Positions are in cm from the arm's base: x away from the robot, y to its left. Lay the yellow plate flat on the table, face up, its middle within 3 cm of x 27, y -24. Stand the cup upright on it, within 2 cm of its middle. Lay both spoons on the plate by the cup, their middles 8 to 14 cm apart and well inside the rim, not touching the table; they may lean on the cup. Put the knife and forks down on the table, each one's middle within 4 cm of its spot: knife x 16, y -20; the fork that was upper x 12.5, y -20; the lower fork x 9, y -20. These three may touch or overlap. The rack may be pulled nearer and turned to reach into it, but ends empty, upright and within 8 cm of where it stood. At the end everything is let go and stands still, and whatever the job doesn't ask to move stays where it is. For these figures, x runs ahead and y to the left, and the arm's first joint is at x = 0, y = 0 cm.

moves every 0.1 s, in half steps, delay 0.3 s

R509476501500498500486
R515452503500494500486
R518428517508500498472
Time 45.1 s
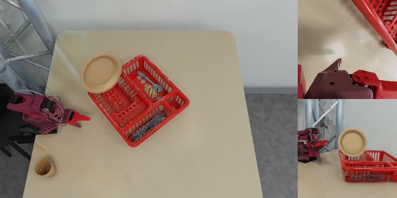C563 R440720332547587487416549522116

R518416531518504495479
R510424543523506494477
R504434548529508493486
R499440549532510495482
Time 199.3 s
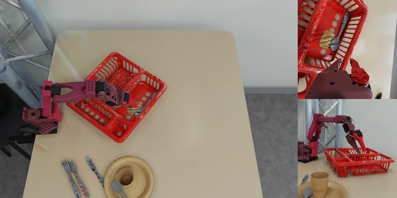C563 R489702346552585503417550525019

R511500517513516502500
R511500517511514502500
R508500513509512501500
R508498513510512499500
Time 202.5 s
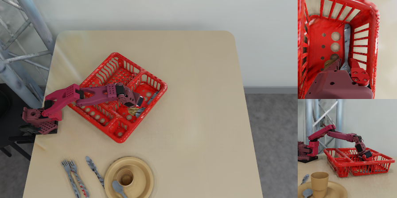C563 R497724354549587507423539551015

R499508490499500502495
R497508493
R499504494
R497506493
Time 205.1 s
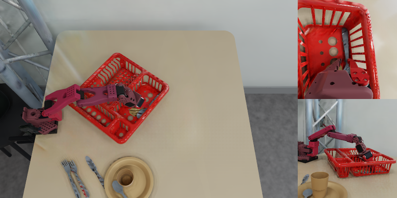C563 R500724354554584508435536567013

R499502502499500502487
R499500502500500500487
R498502503499500502493
R498504503501498503495
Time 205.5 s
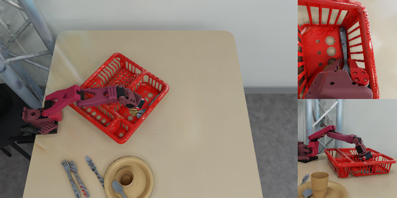C563 R500724353556583508436537567009

R498504503499498502495
R498502503499500502495
hold
hold
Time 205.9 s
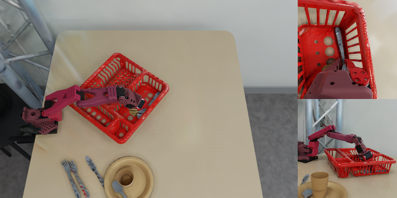C563 R501724353556583508436537567006

hold
hold
hold
hold
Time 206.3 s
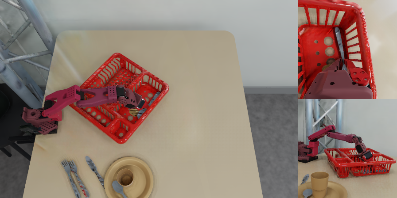C563 R500723353556583507436537567006

hold
R498466499501500498496
R498428499
R498402499501500491496
R511380502504500476497
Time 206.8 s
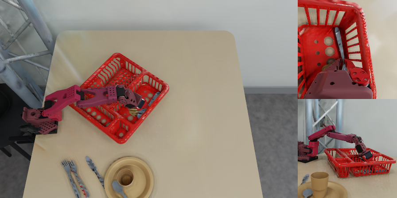C563 R500723353554584507435536567005

R512376503504500469498
R511384502505500467498
R509418501503500473498
R509448501503500481498
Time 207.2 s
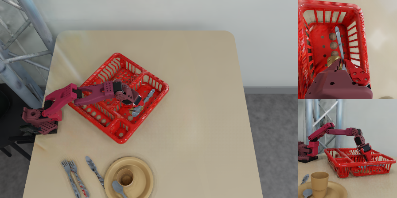C563 R496711352551586507434534567004

R509456501502500482498
R509458501502500482498
R511456502502500482498
R509458504502500482498
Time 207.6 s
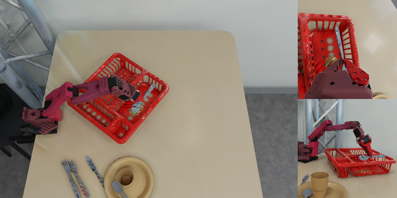C563 R496707352553584507435535567004

R509470501502500487498
R504480501501500491498
R502492501
R502492501
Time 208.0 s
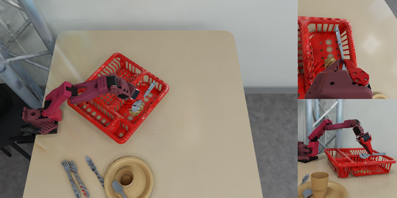C563 R497703352557582508437538568004

R501498498
hold
hold
R500502474500508500498
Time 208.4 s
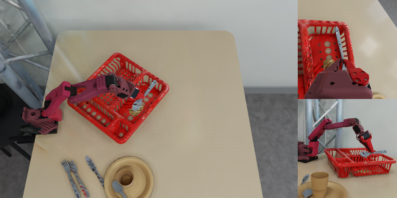C563 R497702352559580508438539568004

R504500447501518498498
R501496429501524498498
R495496425500524500498
R495498432500522500498
R491500430500524500498
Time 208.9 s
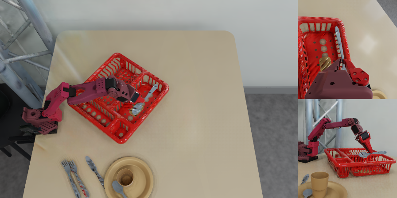C563 R497702343560580501445539574004

R486500426500524500498
R486498431500524500498
R481498435501524498498
R476500431500524500498
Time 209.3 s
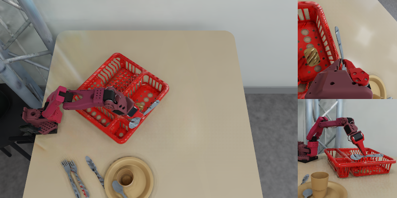C563 R495702328559581492458539582004

R477498432500524500498
R475506436500524500498
R470514437500524500498
R467516440502524501498
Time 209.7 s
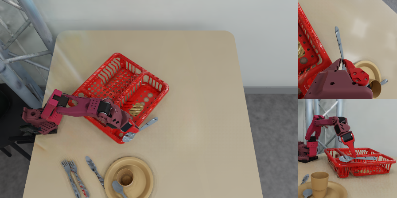C563 R491702317557581484469539587004

R470526447500522500498
R471538450501520498498
R470538459502518501498
R478532471500512500498
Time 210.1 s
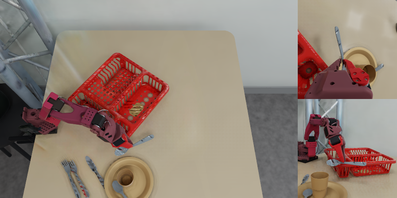C563 R485707304553581474484539591004

R485532478502510501498
R487530484502508501498
R487532487503506502498
R488532490504506505498
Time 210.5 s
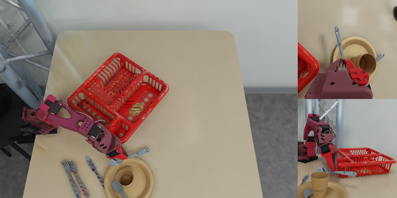C563 R482712298552580470492540591004

R491522492504504505498
R491528496504504505498
R492530497504502505498
R492534497506502506498
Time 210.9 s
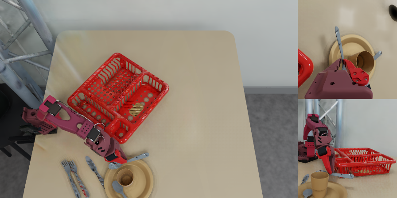C563 R481714296553579468494541591004

R492532497504504505498
R492532497504502505498
R492528497504504505498
R492522497504502505514
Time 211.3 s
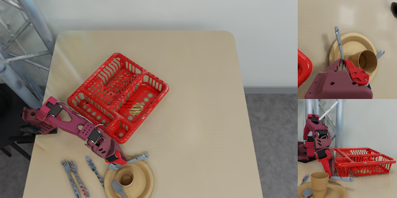C563 R481716296553578468495541591004

R491518499504502505508
R491516499504502505505
R491518499504502505500
R492516497504502505500
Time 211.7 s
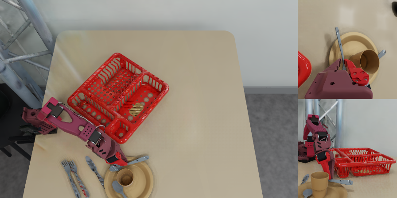C563 R481718296553579468495540591012

R494514498
R497506501
hold
hold
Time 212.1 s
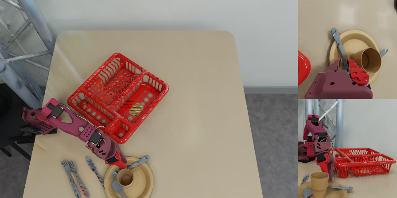C563 R480720296551580469495539592012

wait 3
R494468506
R488436511
R494420527494486501500
R499426545489470505500
R501448553488464507500
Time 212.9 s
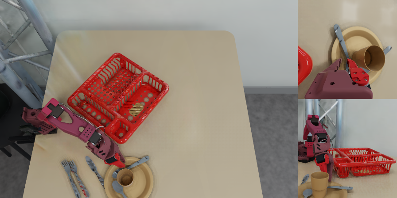C563 R478717297547583471493537593012

R505464558490460508500
R504472555492462509489
R505470554491462506489
R505468554489460505500
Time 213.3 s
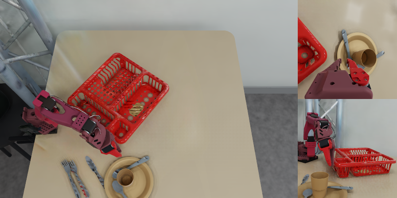C563 R477708305546586476473539588012

R507464555489460502500
R506466557490460501500
R503470557492460502500
R501472560492460502500
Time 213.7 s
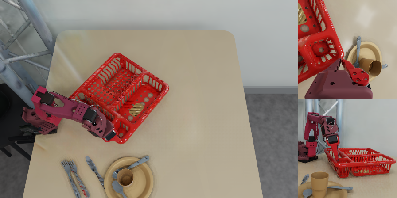C563 R476706317542589485445538574000

R500474562493460500500
R498478565494460501500
R492482567495460504500
R489484572495458504500
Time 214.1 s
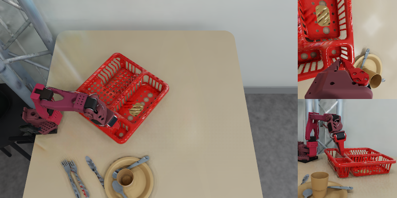C563 R476704327540591492427537558000

R488488573496458502500
R481490573496460502500
R474492572498460503500
R482492546497474501500
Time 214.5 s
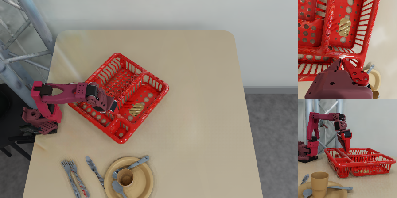C563 R474704341534594499412532535000

R477494542498474499500
R467500557496464502500
R478526548497470501500
R494550524499484497500
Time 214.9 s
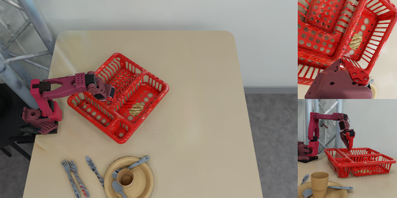C563 R469705353529596505405528513000

R499548516499490497500
R516526508500496500500
R530514498499502502500
R535506494499504497500
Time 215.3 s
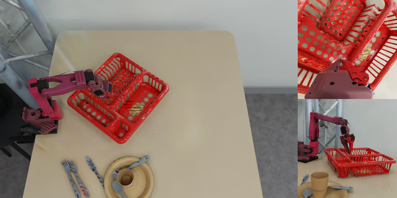C563 R468712357529596507404528504000

R523506494
R518504495499502502500
R518504495
R516504494
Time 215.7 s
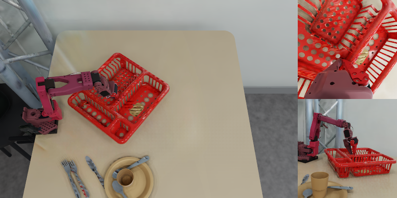C563 R473713358530595507405530505000

R513504494499502502500
R513504494
R513504494499502502500
R513504494
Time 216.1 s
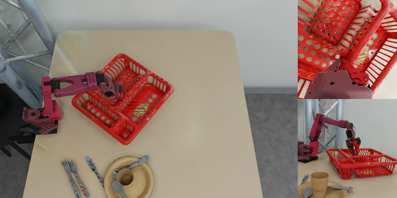C563 R477713357531595507405530507000

R507504497
R499504497
R499504497
R499504497
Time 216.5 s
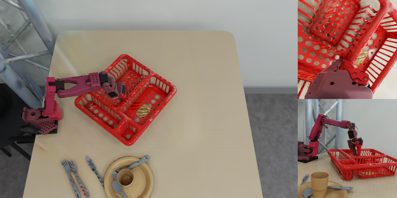C563 R479713357531595506405530508000

R498504499
R499504497
R499504497
hold
R498504499
hold
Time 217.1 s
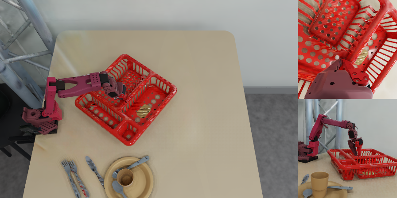C563 R479713357531595506405530508000

R481476504501498503500
R463448509501494503500
R468424512502494497500
R485404516504494486500
R495434516504494483500
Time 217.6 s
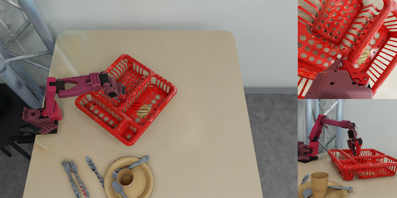C563 R475712356523597504403523507000

R503464514504494486500
R502478511502496489500
R501482510504496491500
R501484510503496492500
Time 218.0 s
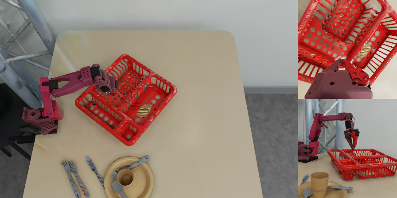C563 R472703356524597505403524507000

R500482512503496492500
R502484508503498492500
R501490506
R499496502
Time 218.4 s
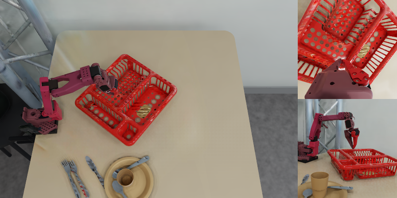C563 R473702357526596506403525506000

R499496502
hold
hold
hold
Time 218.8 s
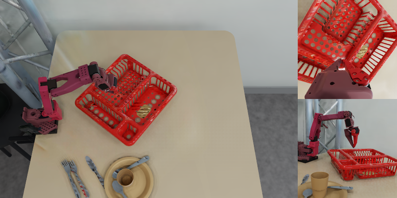C563 R473701357528596506404528505000

hold
R498492499500500500514
R497484498499500502513
R496472499499500502530
R496464499501500498522
R497468501503500492526
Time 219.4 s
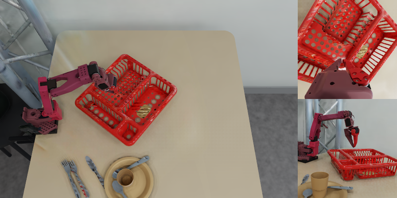C563 R472699357528596506404527505011

R497474501502500489516
R498486499502500494509
R498494499
hold
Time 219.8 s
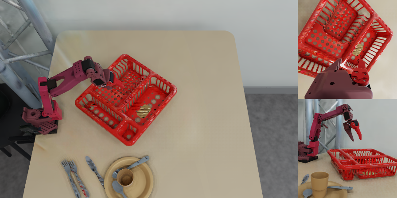C563 R471692357533594508405532506043

hold
hold
hold
hold
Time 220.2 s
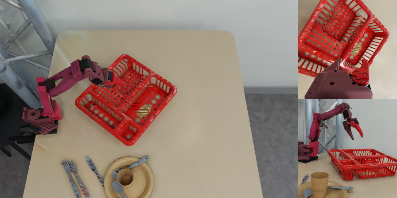C563 R471691357534594508406534506045

hold
hold
hold
hold
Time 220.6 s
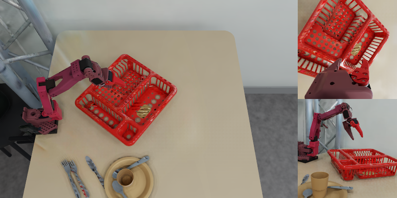C563 R471691357534594508406534506045

hold
hold
hold
hold
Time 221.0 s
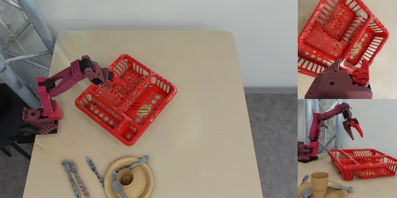C563 R471691357534594508406534506045

done
